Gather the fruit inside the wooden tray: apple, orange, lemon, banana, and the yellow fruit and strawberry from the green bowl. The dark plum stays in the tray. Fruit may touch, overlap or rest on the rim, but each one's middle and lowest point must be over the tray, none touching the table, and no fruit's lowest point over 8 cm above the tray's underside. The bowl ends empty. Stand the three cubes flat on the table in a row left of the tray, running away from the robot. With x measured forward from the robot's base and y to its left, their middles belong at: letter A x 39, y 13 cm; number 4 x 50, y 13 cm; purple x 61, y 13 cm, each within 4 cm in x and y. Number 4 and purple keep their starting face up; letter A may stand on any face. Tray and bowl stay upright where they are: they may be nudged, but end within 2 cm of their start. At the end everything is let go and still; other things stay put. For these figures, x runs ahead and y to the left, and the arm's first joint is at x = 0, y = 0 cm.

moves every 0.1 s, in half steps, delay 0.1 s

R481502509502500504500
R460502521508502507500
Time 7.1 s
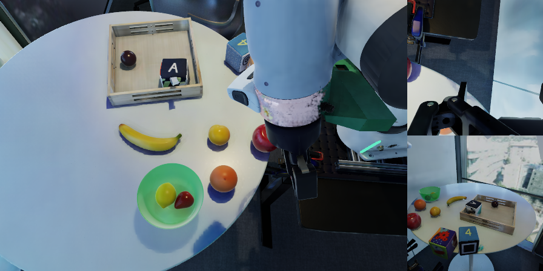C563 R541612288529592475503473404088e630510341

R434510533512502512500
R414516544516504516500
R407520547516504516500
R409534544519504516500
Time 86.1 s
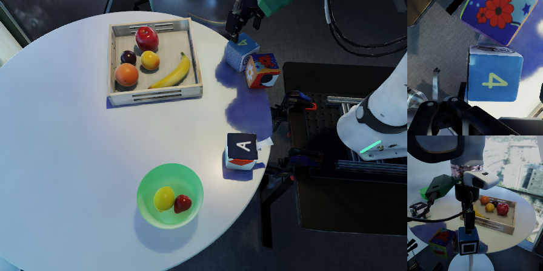C563 R530639406500600498424499435088e615510350

R497494512503506499500
R495494509
R492496505
R492496502
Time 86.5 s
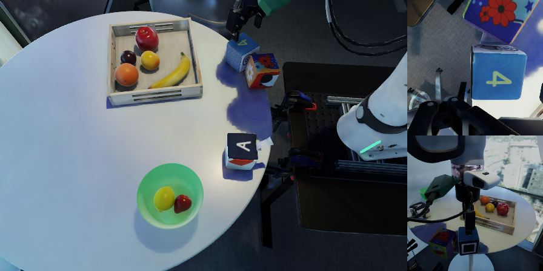C563 R531639407500600499422500437088e615510350

R492498502
R492498502
R492510505
R494524506
R494540506
R495556504
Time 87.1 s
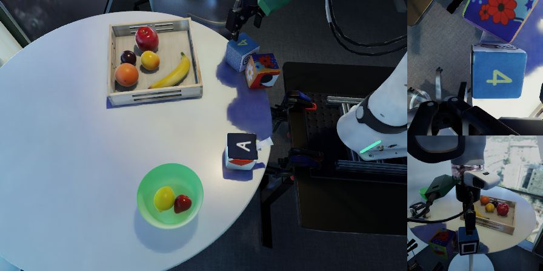C563 R531639407500600500422499437088e614511351

R496566502
R495570501
R493566500
R491562499
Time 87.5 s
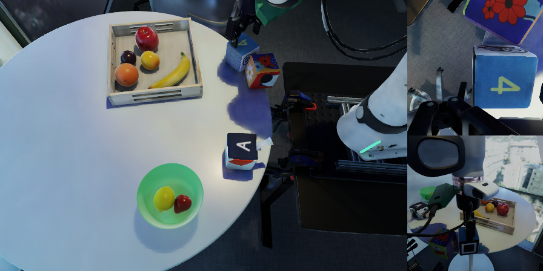C563 R531647408500600501422500437088e610511353

R492554498
R490546497
R491538495
R491530495
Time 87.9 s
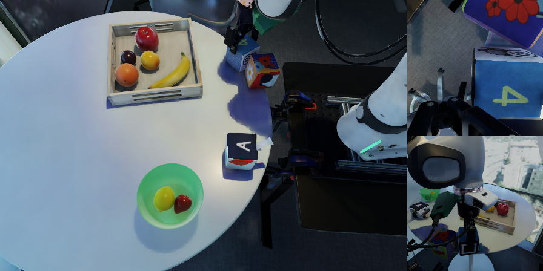C563 R531653409501600501422502437088e605512355

R492524493
R492518493
R492514493496498502462
R492512493496498502462
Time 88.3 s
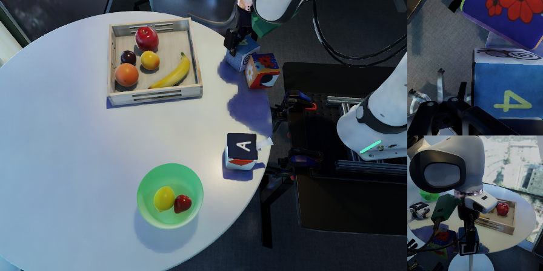C563 R531655409501600501422502438087e603513356

R492512493496498502464
R493512491496498502474
R493512491496498502478
R493512491496498500478
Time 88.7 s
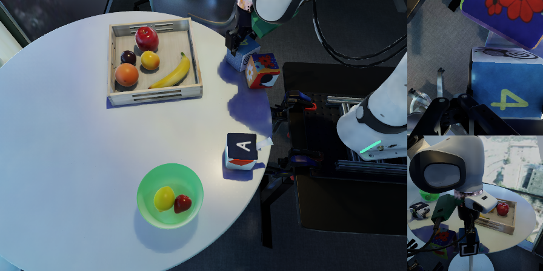C563 R531655409501600502422502438072e603513356

R496488491496498500478
R496466491
R497422489496502500490
R499384490496506500490
R495356481496514500490
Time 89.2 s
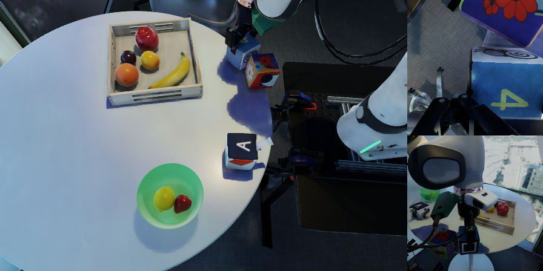C563 R530649409500600501421501438072e608512353

R494342471498522499490
R496384472498516499490
R498432476499510497490
R501474482498504496490
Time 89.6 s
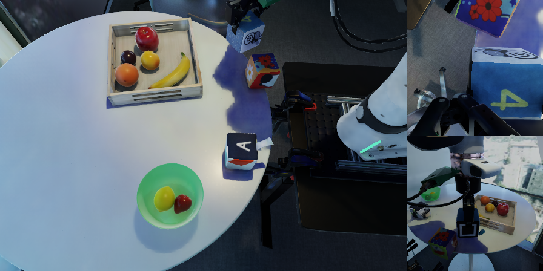C563 R529631407498600501417499445072e619510349

R502498489497502494490
R502506489497500494490
R501506491497500494490
R501504491497500494490
R501504491497500494490
R501504491497500494490
R500504493497500494490
R500504493497500494490
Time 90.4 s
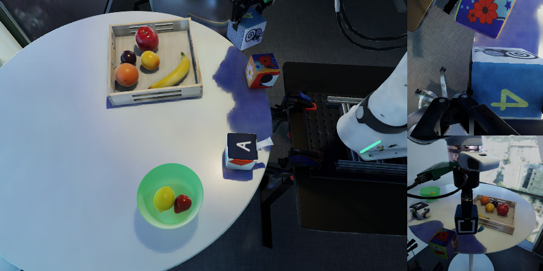C563 R529629406498600501416499446072e622510347

R497504494
R494502494
R494502494
R493502496
R495500497
R495500497
R495500497
R495500497
R495500497
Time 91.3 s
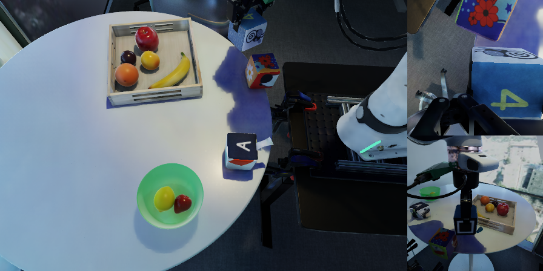C563 R530629405499600500416499446072e622510347

R494500499
R493500500
R496500500
hold
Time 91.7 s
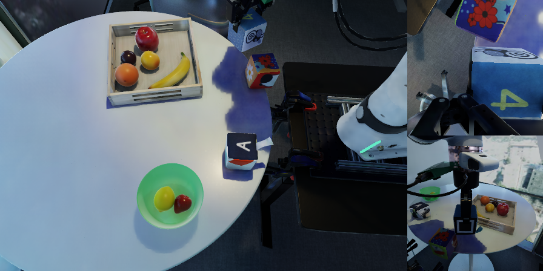C563 R530629405500600500416500446072e621510348

hold
hold
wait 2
R490498478500504500490
R481498457500510500490
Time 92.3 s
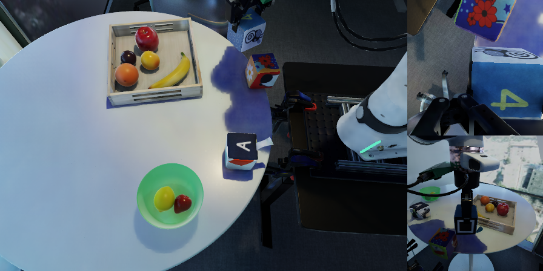C563 R529630405501600500416500446072e620510348

R471498432500514500490
R465498417499516502490
R465498410499518502490
R478498434498514503490
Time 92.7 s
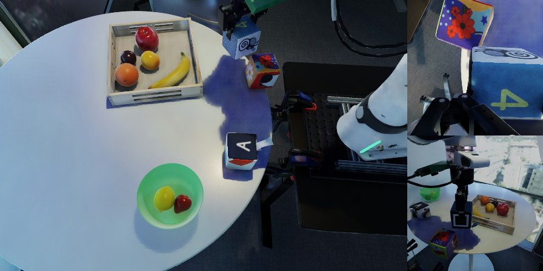C563 R524630396502600501413502451072e619510347

R481500431498514503490
R479500425495516504490
R473500412495520504490
R479500425495516504490
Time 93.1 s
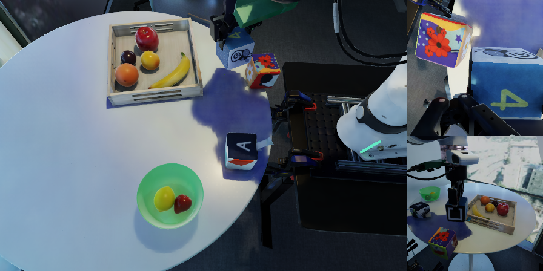C563 R519629384502600502409502459072e618510345

R477500424496516502490
R477500421496518502490
R470498413495520504490
R474498429495516504490
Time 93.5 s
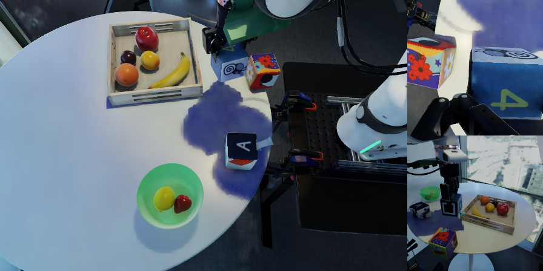C563 R515630375501600502406502465072e618510344

R473498428495516501490
R469500426495518501490
R462502415495520501490
R469504431495516501490
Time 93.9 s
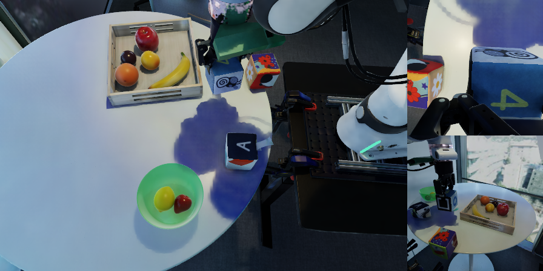C563 R511629364500600502404501472072e617510343

R466506427495516501490
R466506424493518500490
R461506417493520500490
R467506430494516499490
